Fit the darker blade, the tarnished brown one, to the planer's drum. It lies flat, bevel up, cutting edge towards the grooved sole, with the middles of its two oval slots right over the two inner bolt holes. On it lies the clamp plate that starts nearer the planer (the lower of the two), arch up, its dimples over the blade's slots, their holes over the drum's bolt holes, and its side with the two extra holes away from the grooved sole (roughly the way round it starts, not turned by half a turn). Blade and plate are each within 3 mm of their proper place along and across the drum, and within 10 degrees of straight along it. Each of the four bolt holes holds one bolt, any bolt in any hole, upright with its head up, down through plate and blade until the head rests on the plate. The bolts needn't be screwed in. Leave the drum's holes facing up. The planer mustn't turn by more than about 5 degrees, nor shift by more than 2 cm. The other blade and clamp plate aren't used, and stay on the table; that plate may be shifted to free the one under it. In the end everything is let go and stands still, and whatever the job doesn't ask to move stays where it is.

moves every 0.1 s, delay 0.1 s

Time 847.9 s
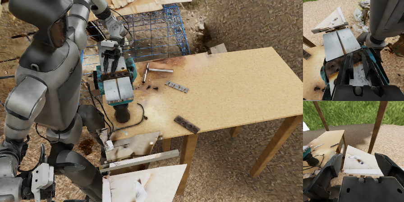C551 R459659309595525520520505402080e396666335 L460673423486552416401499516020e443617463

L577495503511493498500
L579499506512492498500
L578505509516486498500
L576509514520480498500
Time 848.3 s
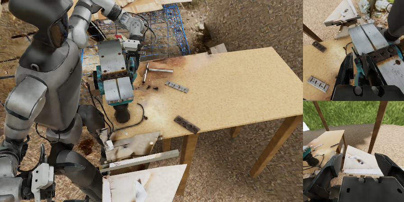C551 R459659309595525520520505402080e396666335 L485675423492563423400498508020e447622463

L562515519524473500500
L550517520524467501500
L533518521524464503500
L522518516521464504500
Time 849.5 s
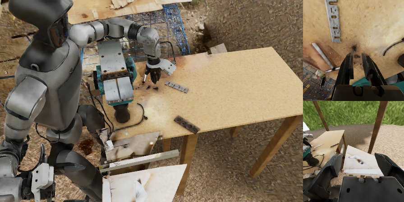C551 R459659309595525520520505402080e396666335 L503705439506600496461499408020e465643452

L505515506502487503500
L506508502501493500500
L509499501501497497500
L508498497e503494499
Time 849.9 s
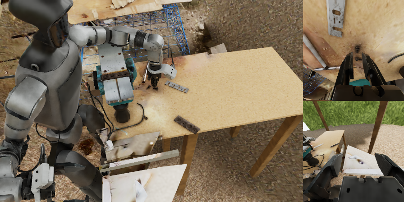C551 R459659309595525520520505402080e396666335 L502710441501600499473500404020e468647448

L508496497499500497500e503493500
L508495495498500497500
L507495496498500497500
L508494496498500497500
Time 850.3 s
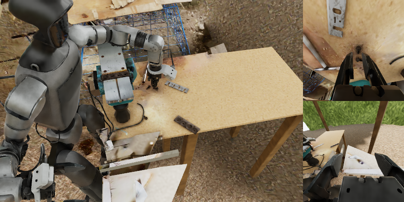C551 R459659309595525520520505402080e396666335 L502711441501600501473501404020e468646448

L507495496498500497500
L505496497
L502498498
hold
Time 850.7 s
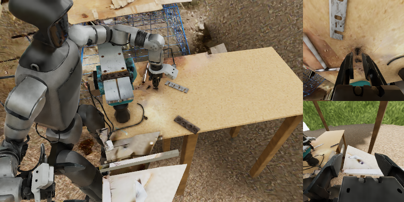C551 R459659309595525520520505402080e396666335 L504710440503600499473500404020e469646448

hold
hold
hold
L500505499500498500500
L500511498500497500500
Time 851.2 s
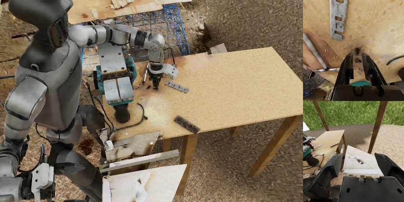C551 R459659309595525520520505402080e396666335 L504710440504600499473500404020e469646448

L500514497500496501500
L498514497
L498510500
L499507502
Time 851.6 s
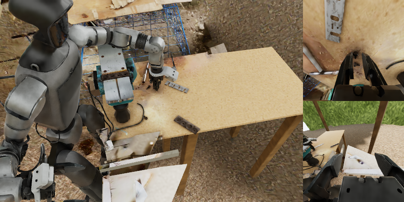C551 R459659309595525520520505402080e396666335 L505713439504600498477499403020e469647446

L498506502
L497504501
L497504501501501501486
L498503500501501501486
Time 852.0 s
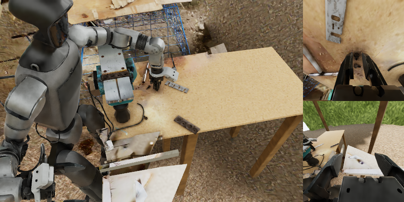C551 R459659309595525520520505402080e396666335 L505714439504600499477500403013e469648446

L498503500500501501494
L498503501501500500495
L498500500501501500495
L499498500500501500495e500494503
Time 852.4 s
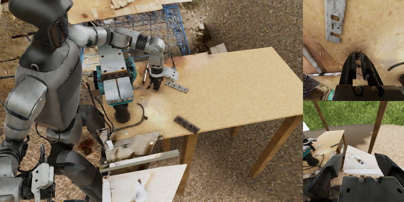C551 R459659309595525520520505402080e396666335 L505714439504600499477500403012e469647446

L500492502499509498490e499488508
L501486502498517497490
L505485502496528493490
L508487504496535491490
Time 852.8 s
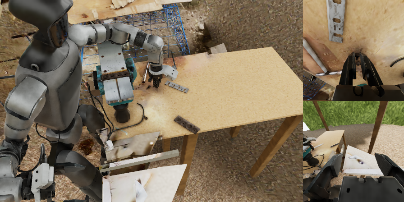C551 R459659309595525520520505402080e396666335 L505710440507600496461499408012e468643450

L508490509496541493490
L508493509497544495490
L504498516504546501490
L501502524510545506490
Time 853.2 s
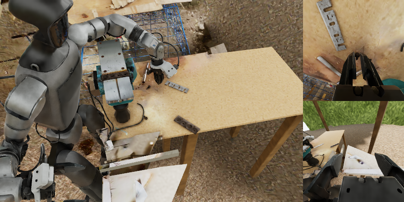C551 R459659309595525520520505402080e396666335 L507708443509599486422498438012e466639453

L500510524512534505490
L499518518509522504490
L500516510505510501490
L500512507502504501490
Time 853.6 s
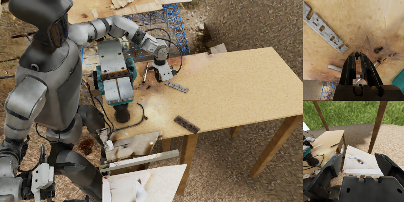C551 R459659309595525520520505402080e396666335 L507713447501600494406499467012e467640451

L500506506
L501503504
L500501504
L500501504
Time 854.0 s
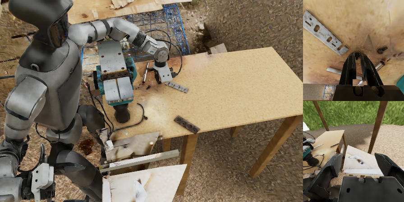C551 R459659309595525520520505402080e396666335 L507714448500600494405498468012e468642450

L500501503501499500514
L500500503501499500510
L500500503501499500508
L500499502
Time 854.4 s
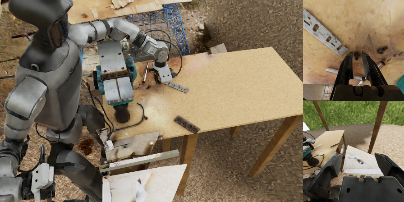C551 R459659309595525520520505402080e396666335 L507714448500600494405498468021e468642450

L500499502
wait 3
L500497501504499501500
L500495501508499502500
L500495501516499505500
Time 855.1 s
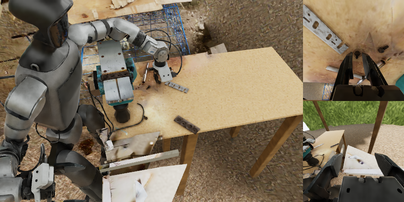C551 R459659309595525520520505402080e396666335 L507713450499600499406499466021e469642449

L499496500522499508500
L498499500521499508500
L498500506517498506500e509510481
L500500507510498503500e503508491
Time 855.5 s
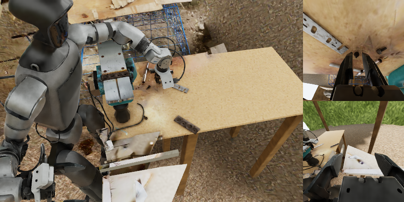C551 R459659309595525520520505402080e396666335 L507713449491597521406498466021e473643444

L502499503504499501500
L502498501
hold
hold
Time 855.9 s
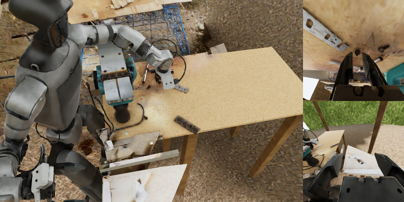C551 R459659309595525520520505402080e396666335 L507713450490597524406499465021e473644442

hold
L500502499500502500500
L500505499500504499500
L500505499500504499500
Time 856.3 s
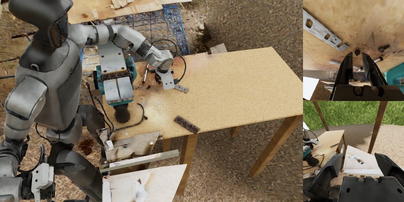C551 R459659309595525520520505402080e396666335 L507713450490596524406499465021e473644442

L501504499500503500500
L501502499
hold
hold
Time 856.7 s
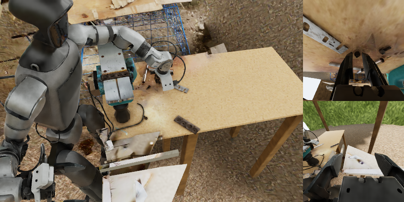C551 R459659309595525520520505402080e396666335 L507714449490597524405499467021e473645442

hold
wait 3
L500500500500501500485
L500500500500501500485
L499501499499500500493
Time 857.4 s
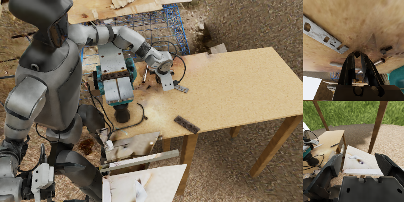C551 R459659309595525520520505402080e396666335 L507714450491596525405500468012e473645442

L499500500499500500495
L499500500499500500495
L499500500500499500495
hold
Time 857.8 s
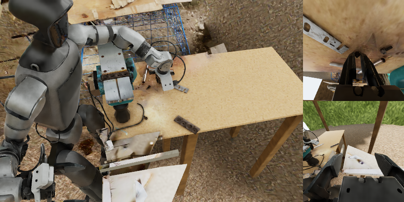C551 R459659309595525520520505402080e396666335 L507714450491597525405500469012e473645442

hold
hold
hold
L500498499499500500490
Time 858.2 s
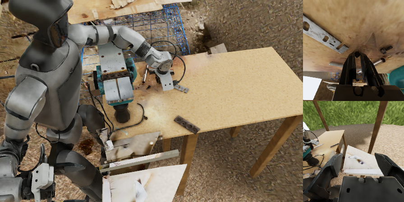C551 R459659309595525520520505402080e396666335 L507714450491596525405500468012e473645443

L499495499498501500490
L497485497493504498490
L495476495489506496490
L490461487480511494490
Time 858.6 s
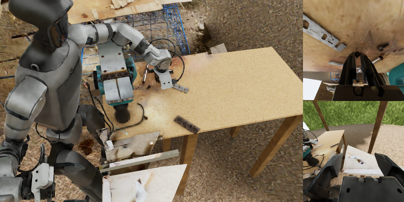C551 R459659309595525520520505402080e396666335 L505710451492598520405499469012e469640448

L486451476472516493490
L483444472466519493490
L480444467463521494490
L477445465462521495490
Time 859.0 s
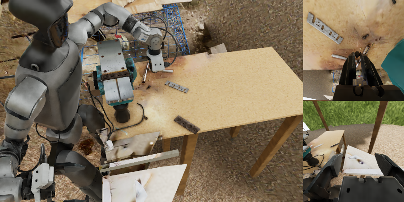C551 R459659309595525520520505402080e396666335 L499693447500599488401498485012e457628459

L476445467463520496490
L469448465462518498490
L463450467461516499490
L451461467462512500490
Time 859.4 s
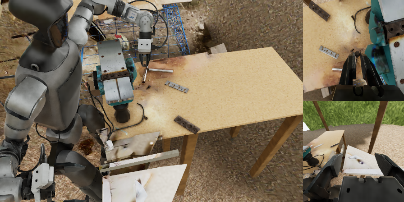C551 R459659309595525520520505402080e396666335 L487676437494585448400497506012e446620463

L443471465464510500490
L438484465467506501490
L438491465469503502490
L455502475477501502490e503498499
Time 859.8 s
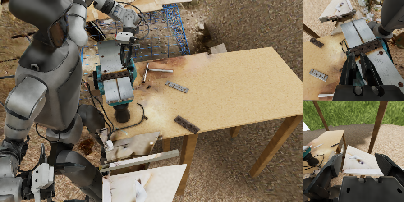C551 R459659309595525520520505402080e396666335 L467670427487560421401499516012e440615463

L472509484485501501490e510507502
L488511494493501500490
L498507498497501497490
L498506501
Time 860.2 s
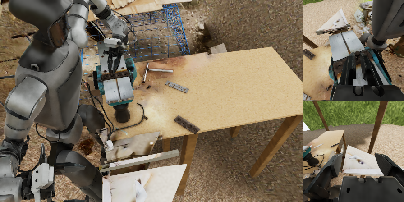C551 R459659309595525520520505402080e396666335 L460673422486548414401500517012e441616463

L498504501
L498503501
L498502501
L497501501
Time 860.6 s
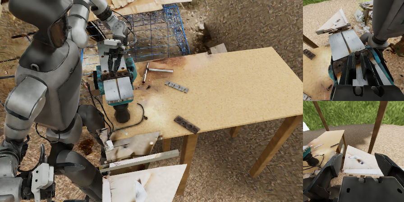C551 R459659309595525520520505402080e396666335 L460673422486548414401501517012e442617463

L497501501
L497501501
L498501501
hold
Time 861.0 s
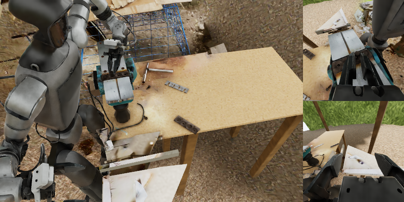C551 R459659309595525520520505402080e396666335 L460674422486548413401500516012e442617463

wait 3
L500501500
L500502500
L500502500
L500502500
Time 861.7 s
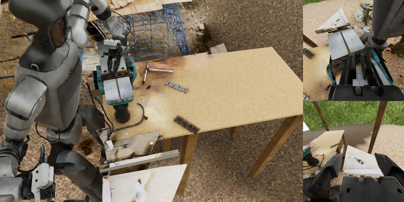C551 R459659309595525520520505402080e396666335 L460674423486548414401500516012e442617463

L500502500
L500502499
L500502499
L500502499
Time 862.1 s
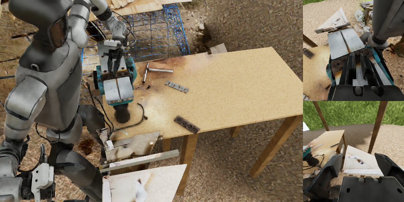C551 R459659309595525520520505402080e396666335 L460675423486548414401500516012e442618463

L500503499
L500504500
L499504500
L499504500
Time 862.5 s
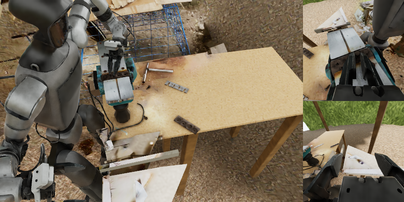C551 R459659309595525520520505402080e396666335 L460676423486548414401500516012e443619464

L500504499
L500503499
L500503499
L500503500
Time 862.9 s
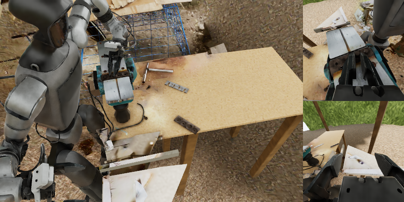C551 R459659309595525520520505402080e396666335 L460677423486548414401500516012e443619464

L500503500
L500503500
L500502500
hold
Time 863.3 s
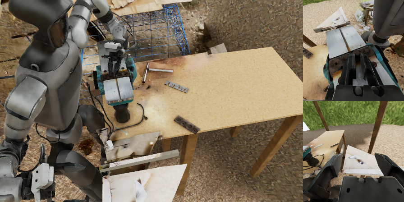C551 R459659309595525520520505402080e396666335 L460678422486548413401500517012e444620464

hold
hold
L500501500500500501514
L500501500500500501509
L500499500500500501506
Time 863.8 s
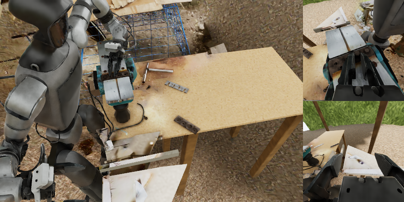C551 R459659309595525520520505402080e396666335 L460678423486548414401500516021e444620464

L500498499
L500496499501500500500
L501494500
L507484501504501499500
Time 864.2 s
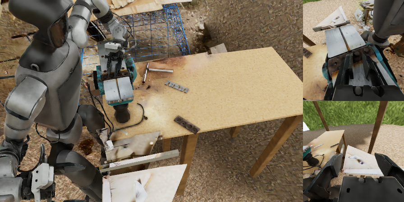C551 R459659309595525520520505402080e396666335 L459677423486550414401499516021e443619464

L512476501506502499500
L534475504510503498500
L550479506512505499500
L566489510515506498500
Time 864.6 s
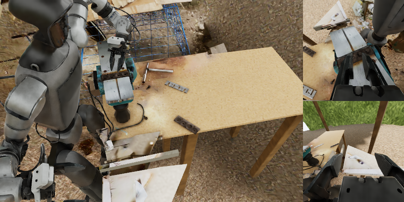C551 R459659309595525520520505402080e396666335 L465672424482557420402498521021e442616463

L573497514518505497500
L566511519527503494500
L556520526536501491500
L537529529542499489500
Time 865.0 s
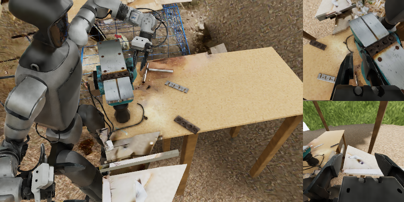C551 R459659309595525520520505402080e396666335 L488675429478579443404494528021e453625462

L525534528544499488500
L514539526544499488500
L510543521542500489500
L510547517537500489500
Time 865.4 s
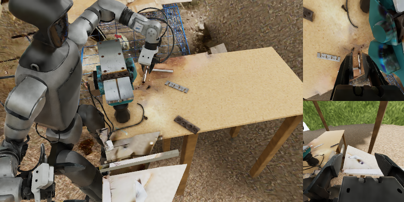C551 R459659309595525520520505402080e396666335 L493690438486598490404489524021e458630459

L511551515533500489500
L510542511524500491500e515534487
L509531508515501493500e509529489
L512513504507500493500
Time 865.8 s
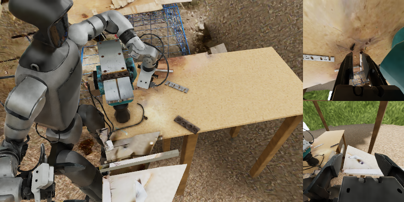C551 R459659309595525520520505402080e396666335 L492708442491597520404486523021e463638455

L514503500503500494500
L510499498501500496500
L508498498500501497500
L507497498500501497500
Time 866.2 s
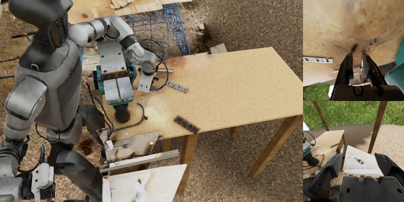C551 R459659309595525520520505402080e396666335 L493710443493597524403488521021e464642454

L507496497499501497500
L507496497499501497500
L507496496499501497500
L506496497
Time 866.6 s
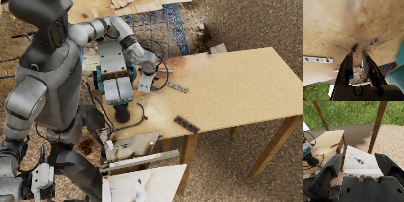C551 R459659309595525520520505402080e396666335 L494710443494597524403489521021e464642454

L505497497
L504498498
L502498499
hold
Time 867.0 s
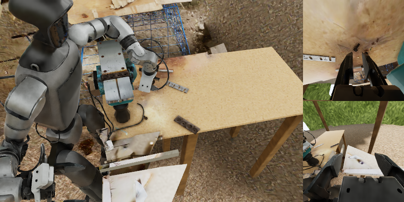C551 R459659309595525520520505402080e396666335 L495709442496597523403491522021e464641454

hold
hold
hold
L501505502
L502510503
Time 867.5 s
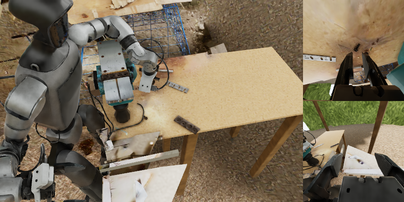C551 R459659309595525520520505402080e396666335 L495709442497597523403491522021e464642454

L502513503
L500514502
L498511501
L498509502
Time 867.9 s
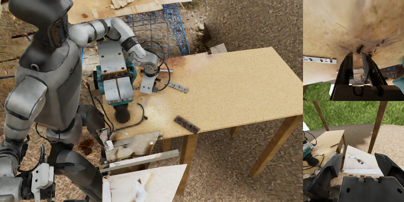C551 R459659309595525520520505402080e396666335 L497713443497597523403492522021e464643453

L497506501
L497504500
L496503500
L496503500
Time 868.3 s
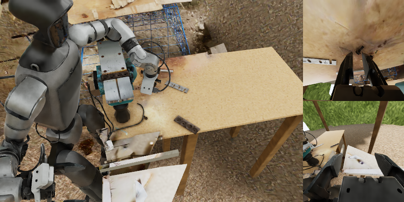C551 R459659309595525520520505402080e396666335 L497713443498597523403492522021e465644453

L497503500
L498502500
L498502500
L499501500500500501486
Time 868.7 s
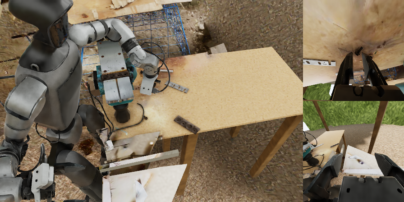C551 R459659309595525520520505402080e396666335 L496714443497597523403491522021e465644453

L500500500500500500486
L500500500500500500493
L500500500500500500495
L500500501500500500495
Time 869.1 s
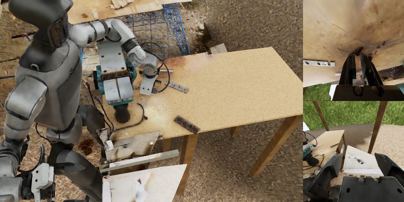C551 R459659309595525520520505402080e396666335 L496714443496597523403491522012e465644453

L500500500500500500495
L500498499
L501495500500501500490
L509487494
L516480489
L531472477500504500490
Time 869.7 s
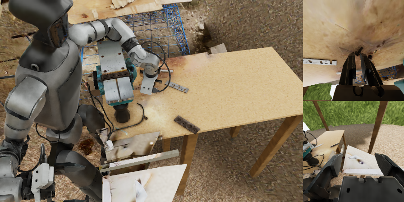C551 R459659309595525520520505402080e396666335 L499711441497597523403492524012e467643451

L540469469500507500490
L534468474501522500490
L521470486502535501490
L509474494501545501490
